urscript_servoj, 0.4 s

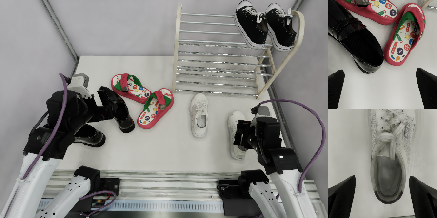R joints 5 31 32 -46 8 9, 186 -307 133, 71 -7 -70, -10 -99 -1, 65. L joints -14 42 53 -41 -2 -17, 240 246 270, 86 -19 -48, -6 -96 26, 87. Camera -119 15 861, 51 1 -86, 2 -100 -1
servoj([0.0874, 0.5373, 0.5530, -0.8039, 0.1320, 0.1497]) # right
rq_move(63) # right
servoj([-0.2459, 0.7256, 0.9331, -0.7176, -0.0376, -0.2997]) # left
rq_move(0) # left

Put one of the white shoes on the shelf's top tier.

servoj([0.0999, 0.6340, 0.5591, -0.7859, 0.1340, 0.1667]) # right
rq_move(94) # right
